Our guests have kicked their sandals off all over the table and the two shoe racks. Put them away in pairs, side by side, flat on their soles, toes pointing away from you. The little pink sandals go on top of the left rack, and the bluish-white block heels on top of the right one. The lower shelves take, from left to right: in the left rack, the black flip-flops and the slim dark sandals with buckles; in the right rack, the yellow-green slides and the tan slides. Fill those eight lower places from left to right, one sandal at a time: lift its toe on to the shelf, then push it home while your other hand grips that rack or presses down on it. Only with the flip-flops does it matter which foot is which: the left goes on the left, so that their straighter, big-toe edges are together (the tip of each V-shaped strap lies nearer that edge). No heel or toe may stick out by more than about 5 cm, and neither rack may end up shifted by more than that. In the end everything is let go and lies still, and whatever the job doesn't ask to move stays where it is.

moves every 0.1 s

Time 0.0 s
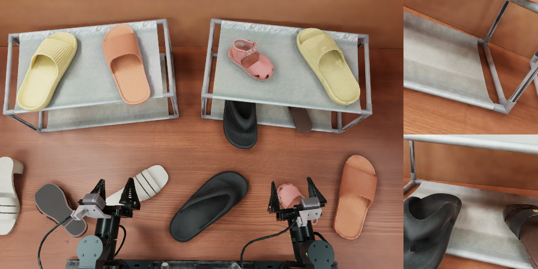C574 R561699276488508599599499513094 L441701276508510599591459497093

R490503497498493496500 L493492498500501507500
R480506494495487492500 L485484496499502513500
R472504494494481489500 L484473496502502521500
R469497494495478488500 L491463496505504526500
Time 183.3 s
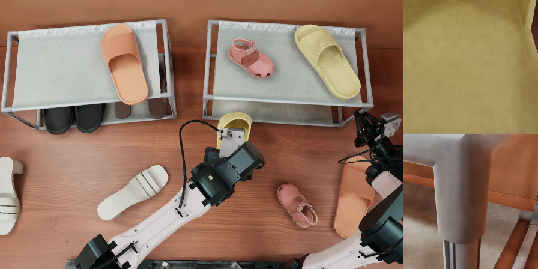C574 R621713331463515592593504537012 L520704294521584550597487481080

L490533513511490509490
L489530519515489507490
L488531520515488507490
L484531515509490509490
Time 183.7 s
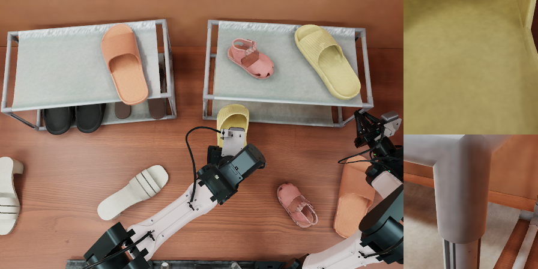C574 R621713331463515592593504537012 L521713300517579559598489486080

L484525514506492509490
L487519515505494507490
L486520517504495506490
L486521519503496506490
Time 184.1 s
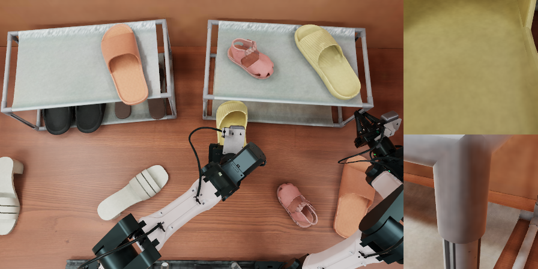C574 R621713331463515592593504537012 L522717305516576563599490488080

L485523519502496507490
L485524517502496507490
L485526515501496508490
L484528516503497508490
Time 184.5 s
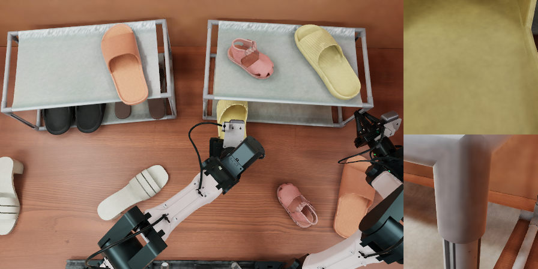C574 R621713331463515592593504537012 L523719310516574566599489489080

L484530518505497508490
L483533525507497508490
L482536529507497509490
L481536530507496510490
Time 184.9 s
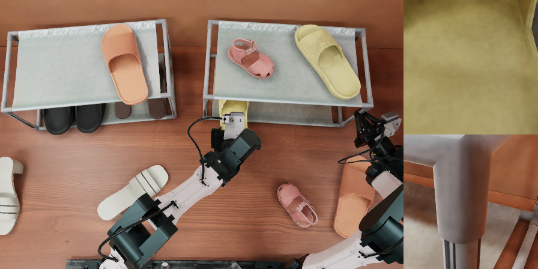C574 R621713331463515592593504537012 L525724320518566573598487488080

L480532529506496510490
L481527528506496509490
L481523525505496509490
L482521520504496508490
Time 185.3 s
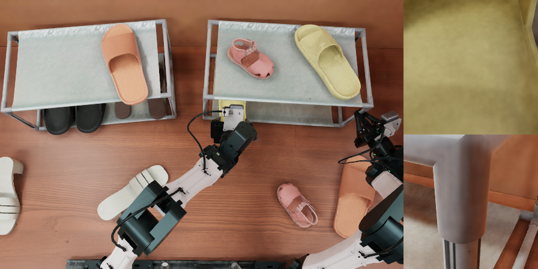C574 R621713331463515592593504537012 L524729330517560578599490487080

L483518517504495507490
L484516514503495507490
L484514512503495506490
L485513510503495506490
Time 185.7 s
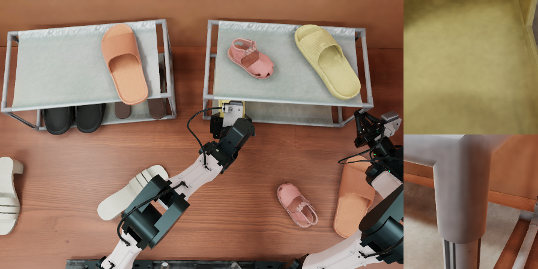C574 R621713330463515592593504537012 L524731334516557580599492486080

L485512509502495506490
L486511508505495505490
L486512509507495504490
L485513505507495505490
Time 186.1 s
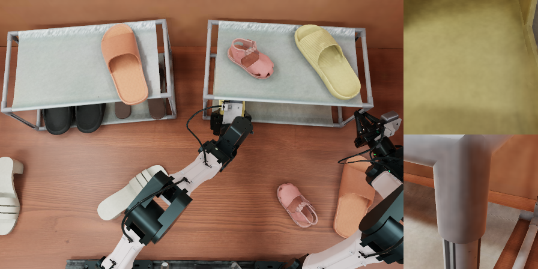C574 R621713330463515592593504537012 L525732338517552583598490485080

L484512500504494507490
L484510497502494507490
L485507497501494506490
L486506497501494505490
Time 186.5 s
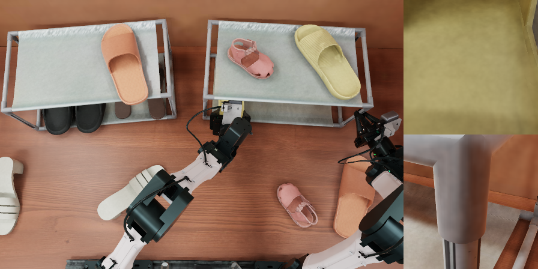C574 R621713330463515592593504537012 L524733338516551584599492486080

L486506497501494505490
L488505497501495504490
L490504497501496503490
L493503498500497502490
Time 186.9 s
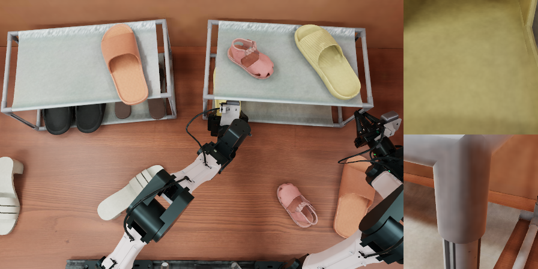C574 R621713330463515592593504537012 L521734338512551585599495489080

L496502498
L499501498
hold
L502500499
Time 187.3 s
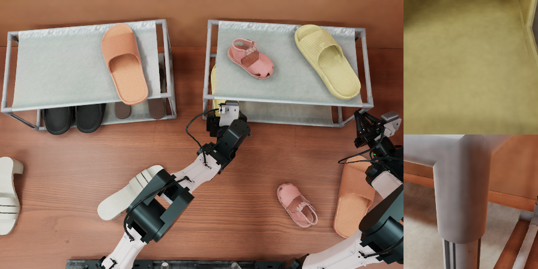C574 R621713330463515592593504537012 L520735338510551586600497491080

L502500499
L502500499
L502499499
L502499499
L502499500
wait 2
R500500501500501500534 L502499500500501500515
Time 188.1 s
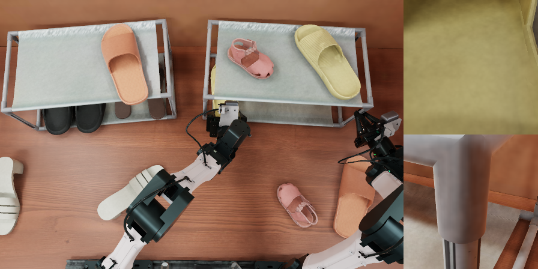C574 R620714330463515592593504537017 L520735338509551585600497491081

R500500501500501500534 L502499500500501500515
R501497502500500500522 L501499500500501500510
R504485505503500498500 L501499501
R504482505504500498500 L502499500
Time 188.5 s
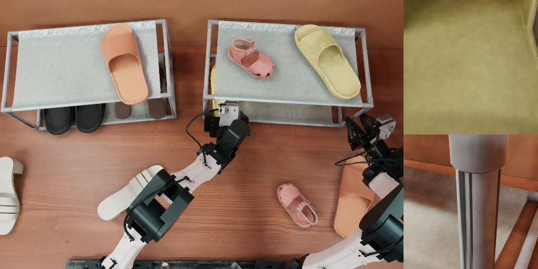C574 R619718329462518591593507537044 L520735338509551585600497491093

R504482505504500498500 L502498500
R504483505503500498500 L502499500
R503486504
R504488495 L501497494
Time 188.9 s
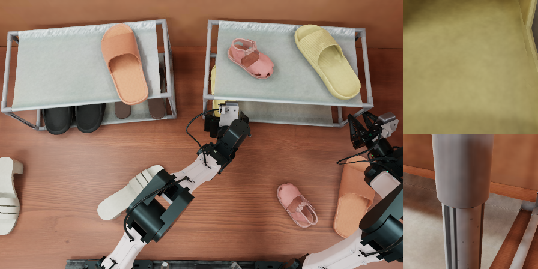C574 R621716330463516591593504537044 L520735338509551585600497491093

R506490487 L500494487
R509490478 L499490480
R510491470 L502478476502500498500
R508493468499499499500 L502473474503499498500
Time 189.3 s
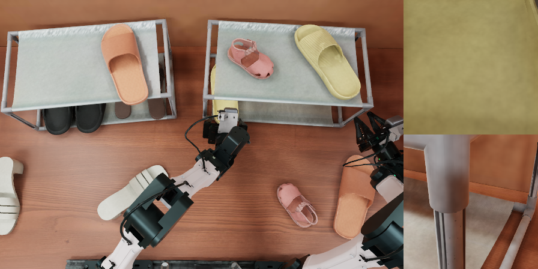C574 R624712326464516592593505536044 L519736331510554584599499489093

R503494472498497499500 L501469475503498497500
R496487484497495496500 L495465480505501497500
R492479493496495494500 L489464485507504496500
R492466501498494490500 L482465491508507497500
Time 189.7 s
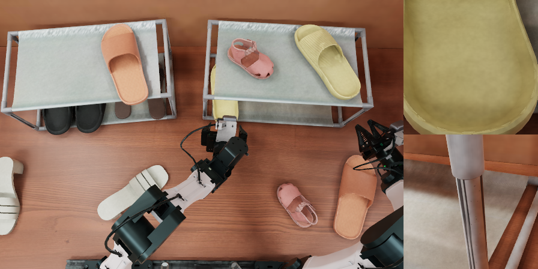C574 R623711320460524589592515537044 L518729323514550585599496486093

R495456505500494486500 L479469494507510499500
R494456508500494485540 L475471499506512500500
R492459509499494485540 L472472501506512500500
R492462508497495486527 L475471502507513500460
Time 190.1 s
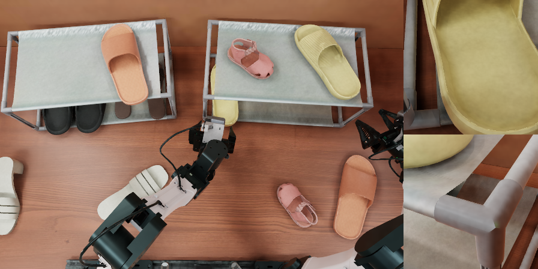C574 R620699322457534584590513541086 L509722322524544586597494476082

R493462508497495487509 L478471502508515500460
R494462508498495487500 L479472504508516500474
R494462507498494487500 L479473506508516500492
R493464507497494488500 L481473507510518500500
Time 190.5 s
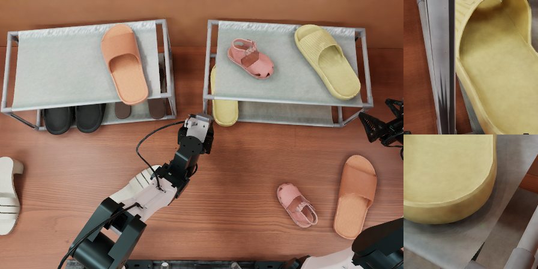C574 R617686324456543578589511544092 L500715325535537586593495465046

R493467508496494488500 L482472506511520499500
R496480508496495491500 L490480502508516500500
R499496507497497493500 L499486499505512501500
R501507506496498496500 L506489496503508500500
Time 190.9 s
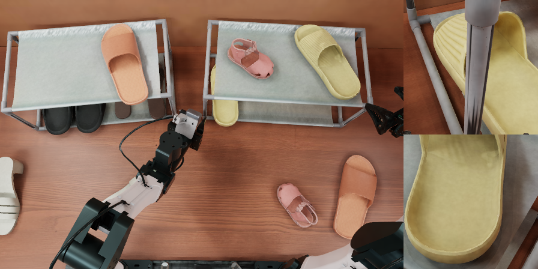C574 R615674325457550575588504547092 L496711327546532583588497453046

R500508504496498498500 L503490498503505500500
R500505505497498498500 L500490499503502500500
R499503504497497499500 L498490500503501500500
R499503504497497499500 L497491500
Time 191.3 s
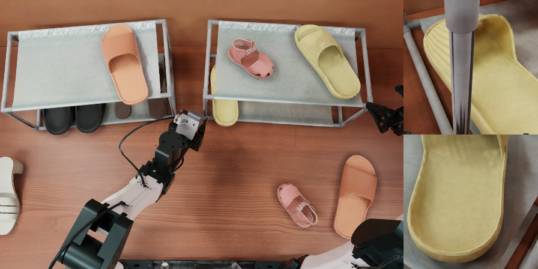C574 R615672326458553573588504548092 L497710326548531582587498450046

R499506505498498499500 L497494501
R500509504 L498497501
R500511503
R500511503
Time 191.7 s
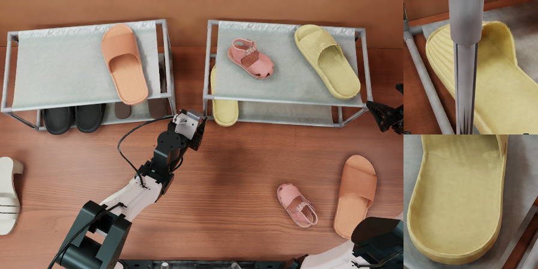C574 R615672326458554573588503548092 L497709326548530582587498450046

R500510503
R500510503
R500510503
R500506502
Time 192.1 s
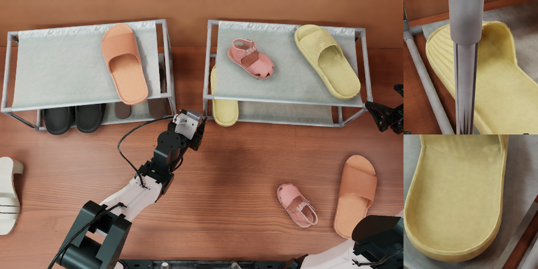C574 R615674327458555572587504549092 L497709326548530582587498450046

R499502501
hold
hold
hold
R493511507
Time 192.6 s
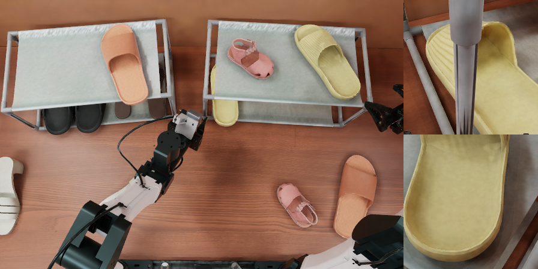C574 R615674327458555572587502549092 L497709326548530582587498450046

R486522514
R480533515498500503500
R482526507496502504500
R489519503496503503500
